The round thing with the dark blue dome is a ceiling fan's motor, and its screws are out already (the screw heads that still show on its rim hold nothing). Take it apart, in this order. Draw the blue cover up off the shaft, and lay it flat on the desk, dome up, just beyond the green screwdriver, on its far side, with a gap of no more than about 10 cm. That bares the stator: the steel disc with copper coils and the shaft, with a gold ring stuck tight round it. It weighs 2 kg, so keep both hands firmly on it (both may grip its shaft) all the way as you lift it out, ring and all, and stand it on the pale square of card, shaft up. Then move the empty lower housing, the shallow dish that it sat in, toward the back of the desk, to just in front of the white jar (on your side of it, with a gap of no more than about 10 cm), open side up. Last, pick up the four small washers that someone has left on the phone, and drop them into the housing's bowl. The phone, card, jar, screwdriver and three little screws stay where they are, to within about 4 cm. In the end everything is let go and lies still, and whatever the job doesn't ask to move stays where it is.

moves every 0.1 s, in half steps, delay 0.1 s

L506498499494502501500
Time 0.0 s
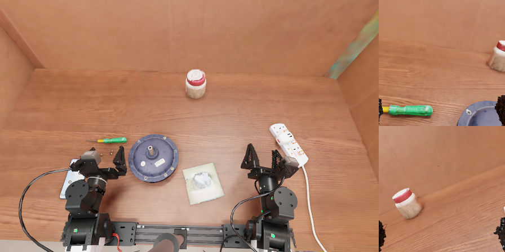C561 R561658316503502600593537496097 L433666317503512599599483499098

L514496498488502503500
L532482494475506507500
L543454494467506510500
L549436493461506516500
L548438495455504516500
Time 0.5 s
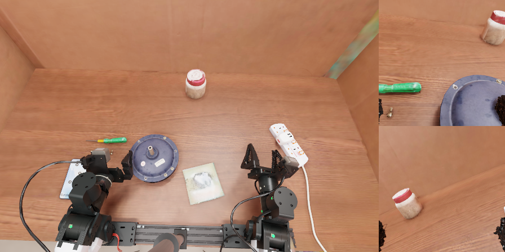C561 R561658316503502600593537496097 L442669315511536593599487493098

L549442497453500517500
L553446500454500514500
L559452504455500512500
L565460503454500510500
L568466504457502506500
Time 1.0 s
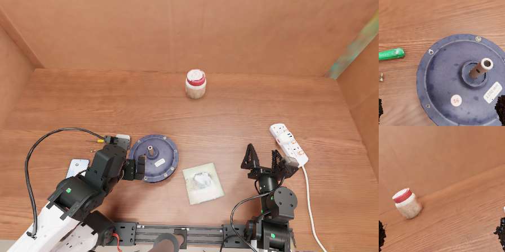C561 R561658316503502600593537496097 L454666310509575565599499487098

L571470505460502505500
L558474507471502500500
L549474506482502495500
L531476506494500492500
L522478505500500491500
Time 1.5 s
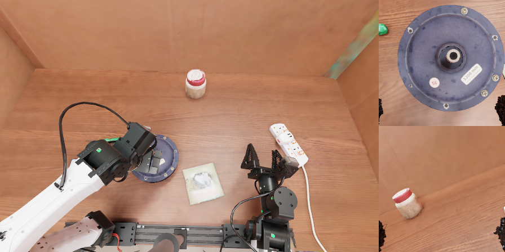C561 R561658316503502600593537496097 L463665309503591541599504484098

L516478506503500492500
L514478507504502494500
L512478508504502494500
L512480508504502494500
L509484505
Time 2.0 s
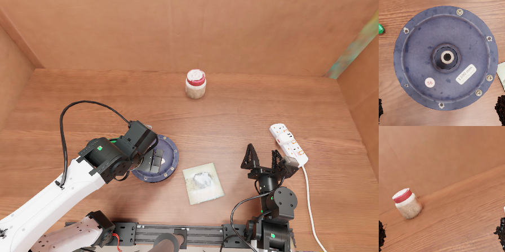C561 R561658316503502600593537496097 L465664310504591540599502485098

L505492502
L503496501
hold
hold
L504504505500492500495
L506510508500486500495
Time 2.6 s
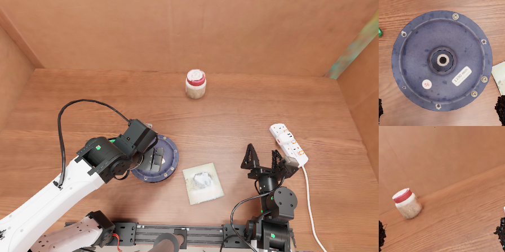C561 R561658316503502600593537496097 L466662310506591541599501484097

L510526517501464502483
L511538528503446501486
L508554542505438502483
L501564550507436501489
L489572549507452501495
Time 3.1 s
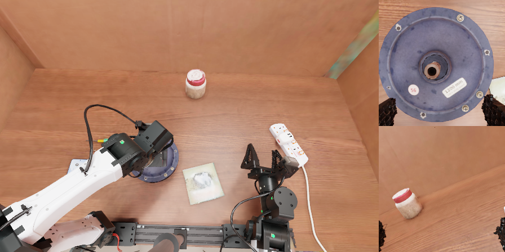C561 R561658316503502600593537496097 L470670314497592539600501506071

L479578540504470505500
L469572523500484509500
L462562513496490511500
L465542505498492510500
L469530499498496510500
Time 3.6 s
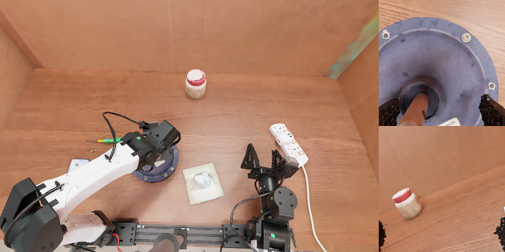C561 R561658316503502600593537496097 L472680321494591541598497520069

L472524497498496510500
L472522497498496510500
L472522497498496510500
L472522497498496510500
L478518499500498509500
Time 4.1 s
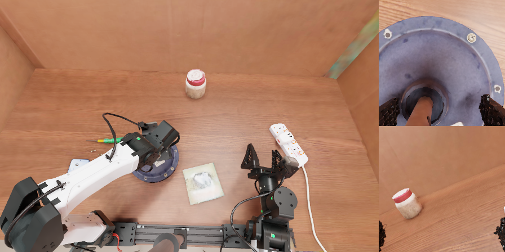C561 R561658316503502600593537496097 L471682321492591541598499521069

L485510500501500506500
L494504501
hold
hold
hold
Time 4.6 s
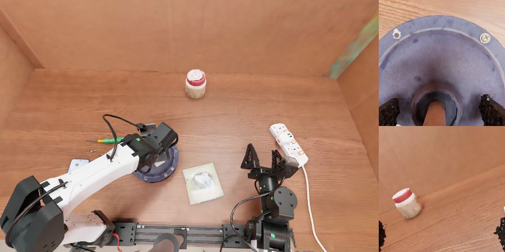C561 R561658316503502600593537496097 L468683321489591541598502522069

hold
L500500500499500498460
L500500500499500498460
L502500499499500498460
L504500498499500498460
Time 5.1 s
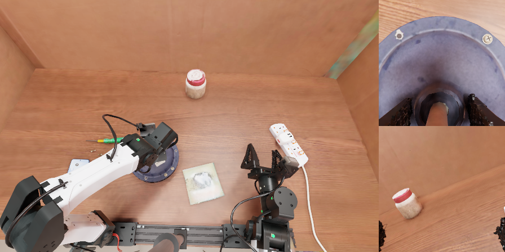C561 R561658316503502600593537496097 L468683321488590541598502522047

L504500498499500498460
L504500498499500498460
L504500498
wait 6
L504486498
L502472499
L503446501
L507422506
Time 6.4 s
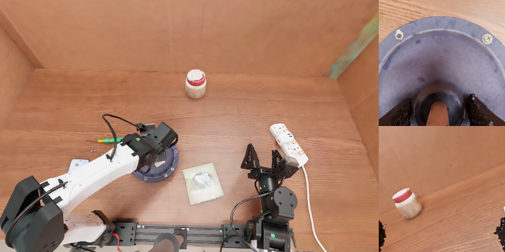C561 R561658316503502600593537496097 L468683321488591540598503522047

L507404506
L508394507506500495490
L506372513508500494490
L503354516510500493490
L475376547512500492490
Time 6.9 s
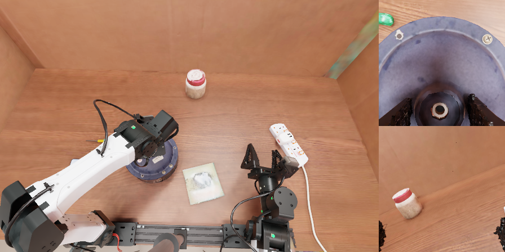C561 R561658316503502600593537496097 L467668319487593535597506521047

L447406581515500493490
L415442603513502500490
L407466609511506504490
L408486608509510505490
L410494607509514505490
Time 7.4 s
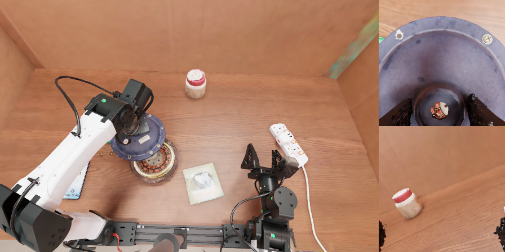C561 R561658316503502600593537496097 L454659334489593536596501528047

L413508603509514505490
L417516602511514504490
L419524598511514504490
L419530596511512504490
L419534596509510505490
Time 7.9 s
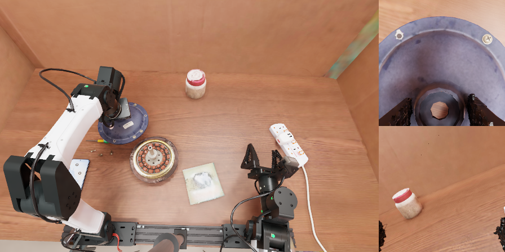C561 R561658316503502600593537496097 L435670353490593536597500526047

L418532599509510505490
L419530603511510504490
L418528604512508503490
L434530587512508503490
L449532572513508505490
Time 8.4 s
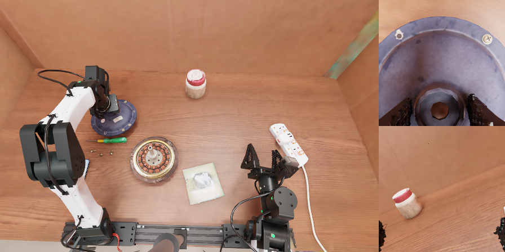C561 R561658316503502600593537496097 L419687369491594534597500525047

L473526547513508505490
L485520535512506503490
L492512521510504502490
L493518508
L491510504
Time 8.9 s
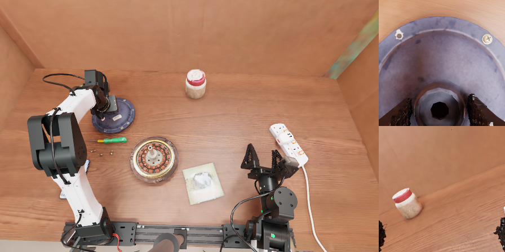C561 R561658316503502600593537496097 L415696376492592539597499522047

L493504503
L492502501
L492502501
L492502501
L492502501
L492502501
L494502501
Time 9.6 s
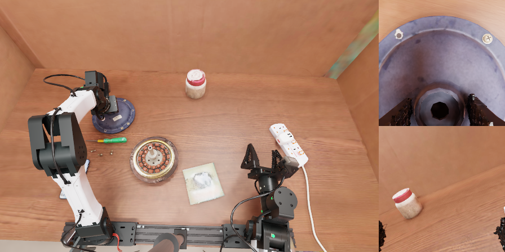C561 R561658316503502600593537496097 L415696376492591540598499522047

L496502500
hold
hold
hold
L497500499498498501516
L497500499498498501516
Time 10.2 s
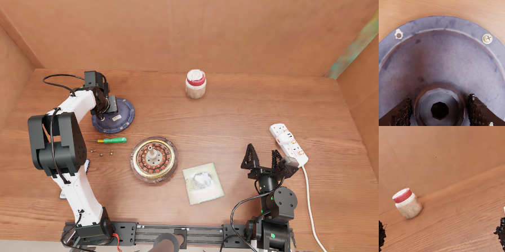C561 R561658316503502600593537496097 L414697377491591540598500521047

L498498501500498500514
hold
L503486497
L500474491
R491500504501494497500 L504442476
R483500506500488496500 L509406463
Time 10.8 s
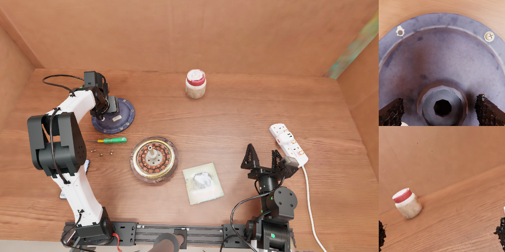C561 R561658316503502600593537497097 L414697375492592538598500522061

R456504515499472489500 L526392455518518496500
R434510524498456486500 L541398450533538490500
R413518531495442480500 L561434435535556484500
R400526530494432477500 L577464423533566481500
R390528528493428475500 L591474419532574479500
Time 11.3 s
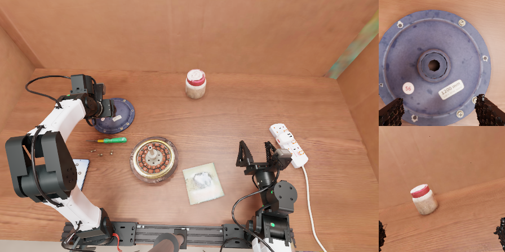C561 R553656320483499599594529516097 L418684365502587550600493507061

R385522524495424474500 L597472418534578478500
R382506521501422473500 L597464423538578478500
R385482522510422474500 L599464422540580477500
R387476516514422474500 L597466423542580476500
R389478511515422475500 L594466422544580476500
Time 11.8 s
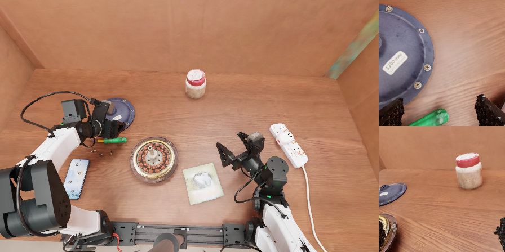C561 R533664327442513581581521555097 L432683348537573557592482464061

R391480506518422476491 L592470418546580475500
R391484501518422476491 L593470414548580476500
R390488495518422476484 L589476407550580475500
R393486492521422479488 L585480402552578474500
R394484489525422482484 L575484409552574474500
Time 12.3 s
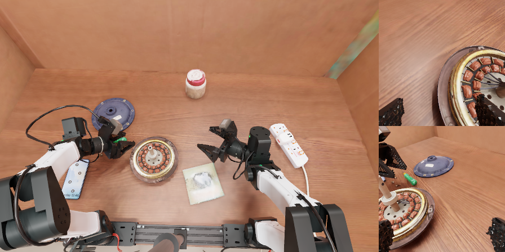C561 R512667328414526544548514586080 L447683331571554545563480425061

R398486487526422484489 L567490417552570474500
R398486487528422485484 L550490440549554478500
R399486491533422490489 L534482465550540484500
R405484495534426493486 L521476488542524490500
R411486499534432498491 L512476501532514494500
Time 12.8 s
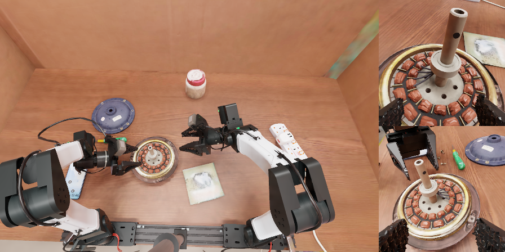C561 R492670324409540497504516599054 L456685316590537525531488406061

R431484503535446504493 L508476507522506495500
R448486506530460508500 L507478506513504494500
R470486507522476510500 L507480506507504492500
R482486508516486510500 L507480506507502492500
R489486505509492509500 L505482506506502495500
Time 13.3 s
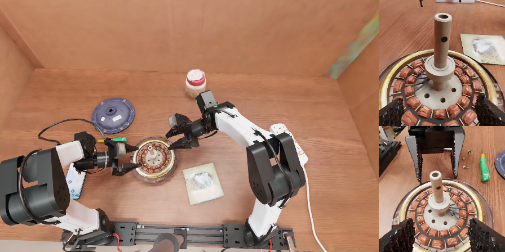C561 R482670324414545477476504597045 L457684316591534524527496404061

R489486505503494507500 L504488505
R489486505501496506500 L502490505
R489486505501498506500 L501494502
R492490501501498506500
R494492501
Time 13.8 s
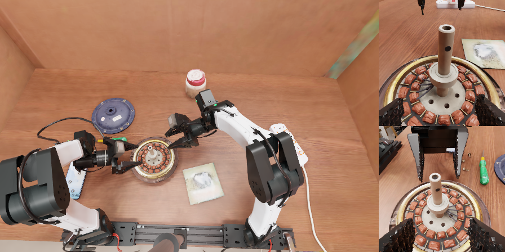C561 R481670324414544476474502597045 L457682317592531525527497404061

R495494502
R496496502
hold
hold
hold
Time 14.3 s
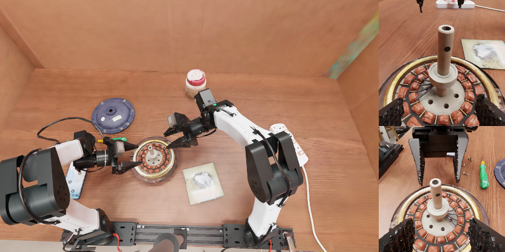C561 R481669324413543476474501596045 L457682317592531525527497404061

hold
R491504495 L509502500
R482506490 L516506501
R462518475 L538514502
R449532461491502495500 L555526495488498497500
R446542454484504490500 L564530486475496494500
